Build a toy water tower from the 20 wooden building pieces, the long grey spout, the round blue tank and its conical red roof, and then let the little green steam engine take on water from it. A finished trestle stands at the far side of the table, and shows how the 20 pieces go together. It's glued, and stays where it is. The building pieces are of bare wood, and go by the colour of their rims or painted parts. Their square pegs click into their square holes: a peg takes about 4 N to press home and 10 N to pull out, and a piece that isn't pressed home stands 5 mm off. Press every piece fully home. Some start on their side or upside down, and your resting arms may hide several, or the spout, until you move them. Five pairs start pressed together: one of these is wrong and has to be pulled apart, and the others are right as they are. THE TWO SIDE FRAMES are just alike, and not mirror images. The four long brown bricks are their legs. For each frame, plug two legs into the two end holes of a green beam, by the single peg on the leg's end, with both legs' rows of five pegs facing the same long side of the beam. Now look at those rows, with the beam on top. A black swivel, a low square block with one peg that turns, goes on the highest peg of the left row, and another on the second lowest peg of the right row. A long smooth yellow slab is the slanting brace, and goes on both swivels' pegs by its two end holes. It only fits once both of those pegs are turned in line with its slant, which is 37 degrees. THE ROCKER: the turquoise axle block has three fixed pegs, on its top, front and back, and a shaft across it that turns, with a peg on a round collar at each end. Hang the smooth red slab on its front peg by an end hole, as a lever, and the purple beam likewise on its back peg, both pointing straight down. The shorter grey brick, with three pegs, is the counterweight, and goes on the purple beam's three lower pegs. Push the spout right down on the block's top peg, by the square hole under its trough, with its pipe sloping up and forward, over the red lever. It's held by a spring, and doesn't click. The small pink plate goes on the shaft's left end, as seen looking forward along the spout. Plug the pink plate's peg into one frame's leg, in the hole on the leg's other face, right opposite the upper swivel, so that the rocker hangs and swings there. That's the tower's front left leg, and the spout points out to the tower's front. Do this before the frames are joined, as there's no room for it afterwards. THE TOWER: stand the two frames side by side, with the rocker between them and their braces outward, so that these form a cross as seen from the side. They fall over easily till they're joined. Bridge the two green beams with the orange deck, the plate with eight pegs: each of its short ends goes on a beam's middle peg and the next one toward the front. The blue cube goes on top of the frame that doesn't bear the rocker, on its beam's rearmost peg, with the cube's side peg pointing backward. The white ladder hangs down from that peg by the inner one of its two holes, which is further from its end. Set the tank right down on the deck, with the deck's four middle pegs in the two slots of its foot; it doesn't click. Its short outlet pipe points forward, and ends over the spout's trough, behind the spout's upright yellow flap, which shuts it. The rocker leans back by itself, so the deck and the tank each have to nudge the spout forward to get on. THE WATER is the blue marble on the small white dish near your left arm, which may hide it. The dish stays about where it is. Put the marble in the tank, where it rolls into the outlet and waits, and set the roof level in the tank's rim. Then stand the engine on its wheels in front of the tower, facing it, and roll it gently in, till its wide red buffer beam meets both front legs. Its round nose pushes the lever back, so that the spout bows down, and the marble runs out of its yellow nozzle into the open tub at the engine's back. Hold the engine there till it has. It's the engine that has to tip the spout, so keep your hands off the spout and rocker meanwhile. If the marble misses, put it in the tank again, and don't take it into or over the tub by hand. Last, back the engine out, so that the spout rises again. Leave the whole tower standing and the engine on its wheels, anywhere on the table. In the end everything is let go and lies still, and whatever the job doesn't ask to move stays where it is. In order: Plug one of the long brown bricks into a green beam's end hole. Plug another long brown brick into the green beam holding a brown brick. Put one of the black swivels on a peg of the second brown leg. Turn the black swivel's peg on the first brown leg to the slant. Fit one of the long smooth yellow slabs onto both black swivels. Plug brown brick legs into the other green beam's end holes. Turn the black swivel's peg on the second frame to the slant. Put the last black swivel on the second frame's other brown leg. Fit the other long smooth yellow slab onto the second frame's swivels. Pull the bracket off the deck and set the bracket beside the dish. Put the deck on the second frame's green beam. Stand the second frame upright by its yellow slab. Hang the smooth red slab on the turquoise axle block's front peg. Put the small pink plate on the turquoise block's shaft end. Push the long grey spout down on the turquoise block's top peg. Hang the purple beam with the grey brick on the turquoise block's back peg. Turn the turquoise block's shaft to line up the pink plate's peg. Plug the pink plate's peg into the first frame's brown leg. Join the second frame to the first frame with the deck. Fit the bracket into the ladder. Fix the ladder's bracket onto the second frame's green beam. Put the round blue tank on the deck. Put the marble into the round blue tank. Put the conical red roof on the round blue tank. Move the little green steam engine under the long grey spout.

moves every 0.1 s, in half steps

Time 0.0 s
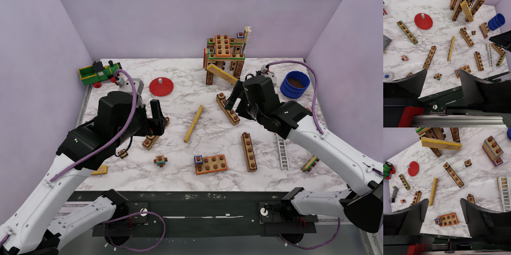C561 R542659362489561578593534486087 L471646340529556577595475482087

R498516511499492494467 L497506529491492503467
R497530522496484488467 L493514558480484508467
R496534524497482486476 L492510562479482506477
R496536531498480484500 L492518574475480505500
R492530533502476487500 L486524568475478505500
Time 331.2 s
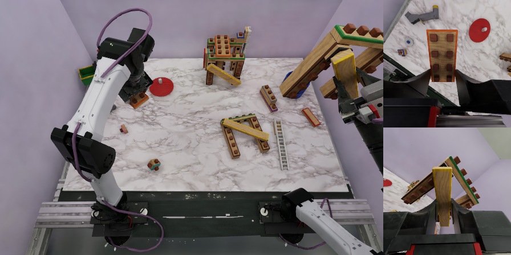C561 R578581330469478592577437511031 L451652367466587535570499571063

R495492497
R494496494
R496502495
R496504495
R498504496
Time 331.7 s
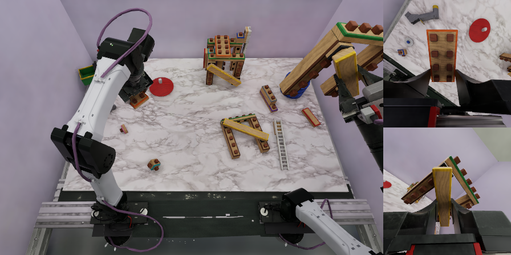C561 R578580330467476592576436511031 L451652367466587535570499571063

R499504497
R502504497
R502504497
R501504498
R501504498
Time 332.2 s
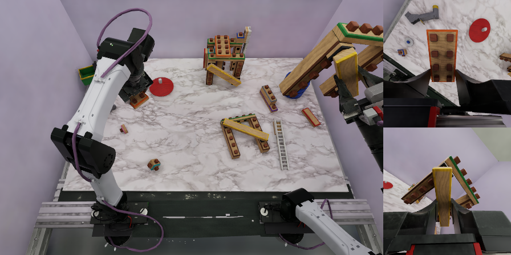C561 R577580329467476591577437511031 L451652367466587535570499571063

R502506501
R503506502
R503506502
R503506502
R505478489509502497490
R508452474521500494490
R511428462529500493490
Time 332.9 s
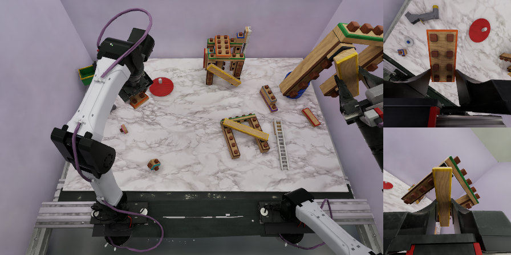C561 R578579328466475591577437511031 L451652367466587535570499571063

R498432492525502495490
R482444527518504498490
R472466556510506499490
R463496581498512499490
R468518592492520497490
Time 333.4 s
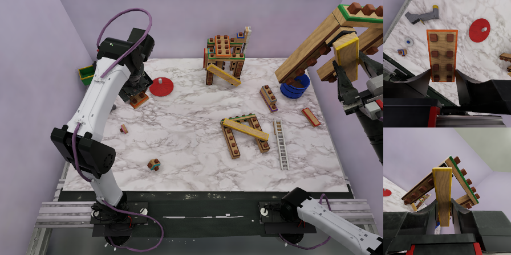C561 R572572333464469588576436508031 L451652367466587535570499571063

R467530586491520499490
R472526561494512498490
R465532556494510498490
R461534556494510498490
R447542561491508499490
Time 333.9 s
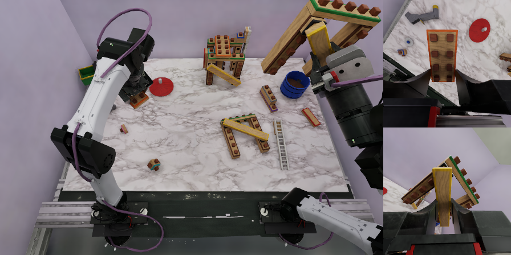C561 R567578344471475592577437507031 L451652367466587535570499571063

R457536551492506497490
R454546551491506496490
R450552546491506496490
R443556546491506499490
R455540535494506501490
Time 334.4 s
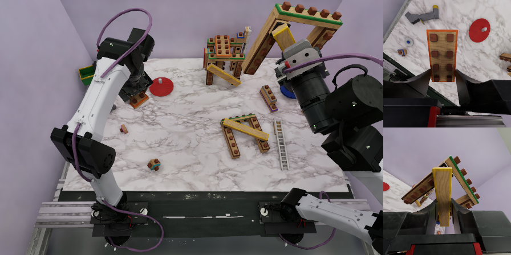C561 R556587354473484595575435510031 L451652367466587535570499571063

R455548535493506500490
R453552531493508500490
R445560533491508499490
R453552527493506500490
R452560526491506499490
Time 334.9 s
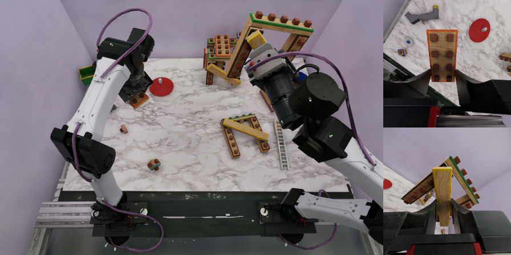C561 R547597359476490597574433511031 L451652367466587535570499571063

R453562519491508499490
R446568520491508499490
R456560516492506497490
R455568513491506496490
R456570509492508497490
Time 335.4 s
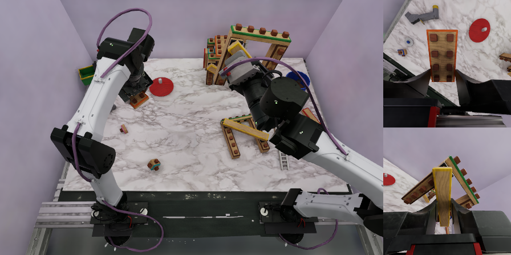C561 R538606362479495598573432512031 L451652367466587535570499571063

R448576506492508497490
R458566506493506496490
R458572501492508494490
R462574496492510494490
R455582492493510496490
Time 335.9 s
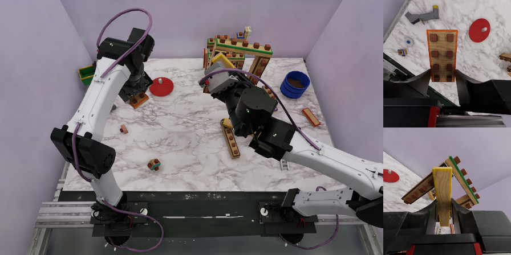C561 R530616362482499598572431512031 L451652367466587535570499571063

R466572494493508493490
R468578491494508491490
R471576486494510491490
R466586480494512491490
R472576484494508491490
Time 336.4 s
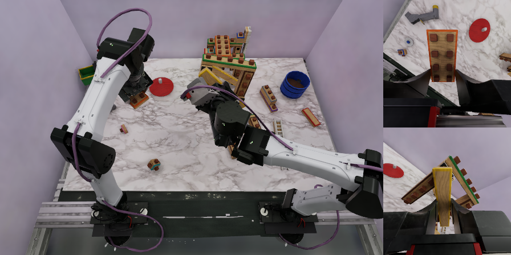C561 R521630359486503599569429512031 L451652367466587535570499571063

R476582479493510488490
R482582476495512489490
R478588468495514489490
R483578475495510489490
R488582471496510485490
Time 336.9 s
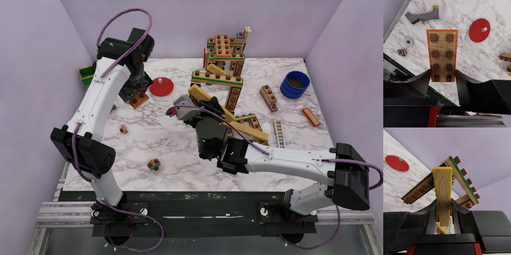C561 R515641355489506599566426512031 L451652367466587535570499571063

R494582465497512486490
R493590457498514484490
R494580465497510483490
R501582462497512483490
R509578461498514484490
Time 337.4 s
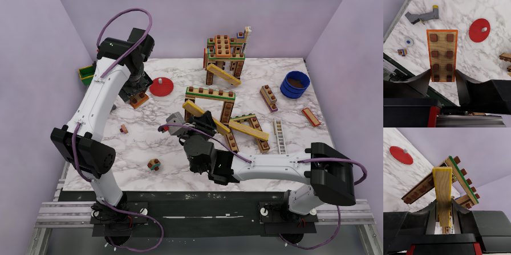C561 R511653349493507600563423509031 L451652367466587535570499571063

R509588451499516483490
R510580459499512480490
R505582463499508480490
R502582465501504481490
R495590461501502481490
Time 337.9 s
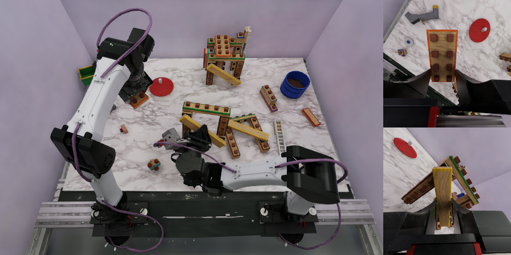C561 R508665342495506600561421508031 L451652367466587535570499571063

R472588477498488482490
R456576497496480485490
R454554515495476489490
R440538525496468492490
R424528531496462495490
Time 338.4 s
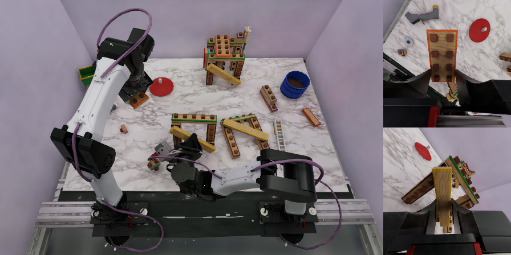C561 R498677341482508598558421517031 L451652367466587535570499571063

R434518531498466496490
R422510530501462498490
R414506529503456499490
R427504523503464499490
R420502523504458501490
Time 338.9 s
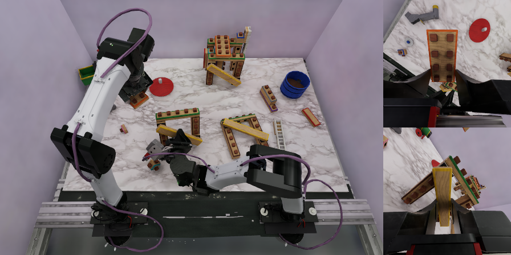C561 R485680346462508592556423530031 L451652367466587535570499571063

R415496523508454503490
R404490522513448506490
R399486522517446507490
R404478515521444509490
R407470510522444510490
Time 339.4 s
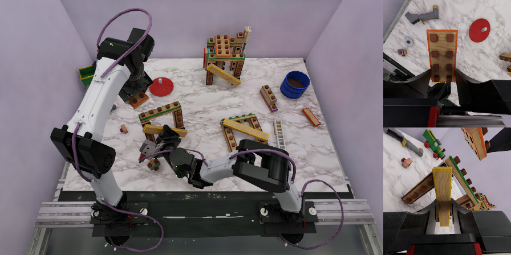C561 R471682350438504579549423542031 L451652367466587535570499571063

R430466504521456509490
R438460500522460510490
R445460497522462510490
R446460498523464513490
R457472500521468512490
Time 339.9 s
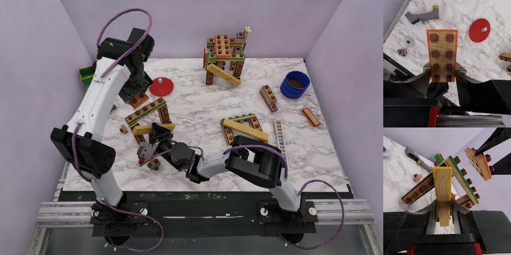C561 R461681351423496563542422546031 L451652367466587535570499571063

R468480501519476511490
R475484498516480508490
R478484497516484508490
R479480498515484510490
R481478499517486511490
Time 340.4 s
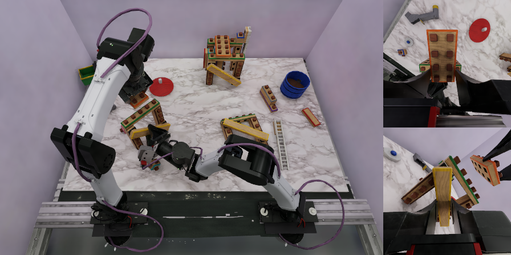C561 R457684350417493555538420547031 L451652367466587535570499571063

R486478503515488510490
R491476503513492509490
R493476503512494508490
R495474504510496507490
R495474504510496507490
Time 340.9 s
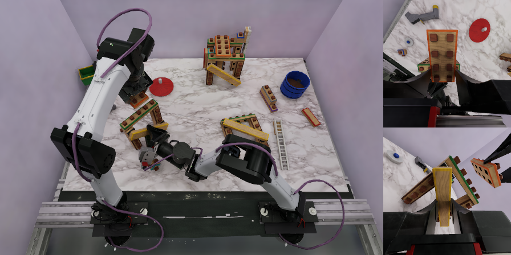C561 R456684350415490552538420546031 L451652367466587535570499571063

R497474505508498506490
R497476505507498507490
R499482504506500506490
R499490502
hold
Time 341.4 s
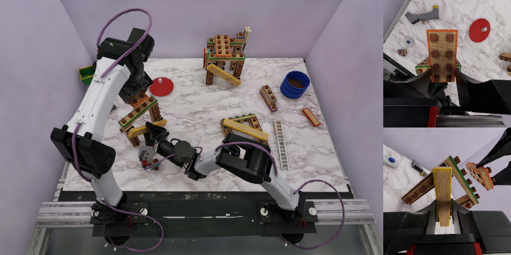C561 R455680351415485551540420544031 L451652367466587535570499571063

hold
R500504500
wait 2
R500508500
R501512503
R501518503
R498520503
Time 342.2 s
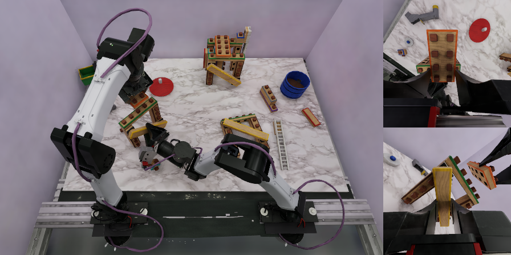C561 R455683351415486551539419544031 L451652367466587535570499571063

R499512502
R498510503
R501506503
R501506503
R501506503
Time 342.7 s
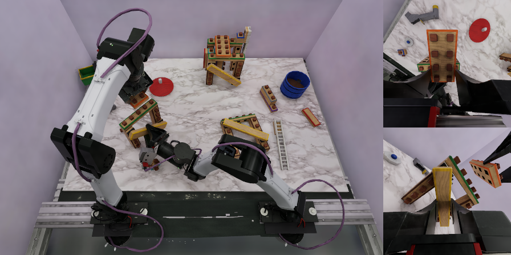C561 R455685351415485551540419544031 L451652367466587535570499571063

R501504503
R501504503
R502504501
R502504501
R502504501
R502504501
R502504501
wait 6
L497514501
L497524501
L496532502501498498490
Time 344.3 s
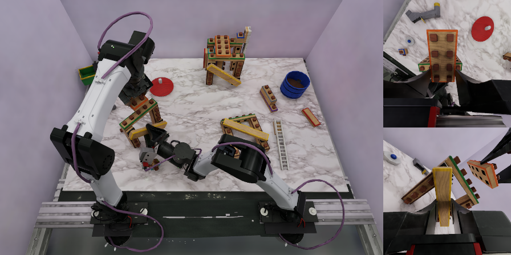C561 R455685351415485550540419544031 L451655366465588533570501571063

L502520508
L503512514507498497490
L503510517508498496490
L503514514507500497490
L502516511507500497490
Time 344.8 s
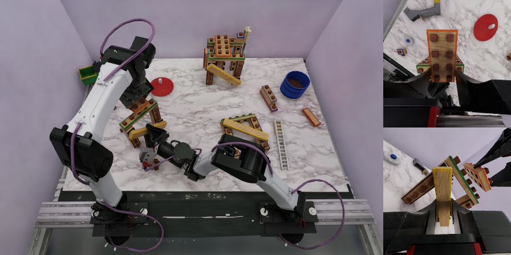C561 R455685351415485550540419544031 L451659366465588533570502571063

L502516511507500497490
L501512513507498497490
L503506514507498497490
L503502514507498497490
L502500511505500496490
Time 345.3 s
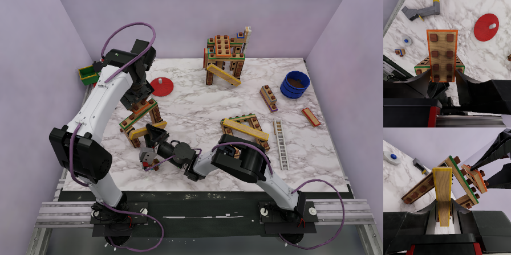C561 R455685351415485550540419544031 L451661366465588533570501571063

L501500510
L502500508
L502500508
L500500507
L498500506
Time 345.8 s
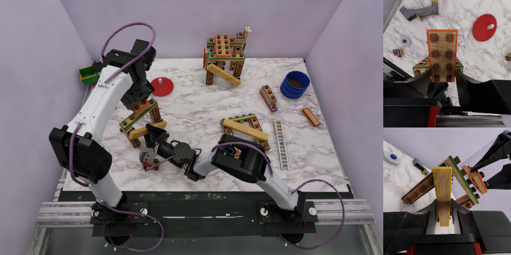C561 R455685351415485550540419544031 L451661367466587535570499571063

hold
hold
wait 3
L501502496501498503490
L500506493501496506490
L501508496501496506490
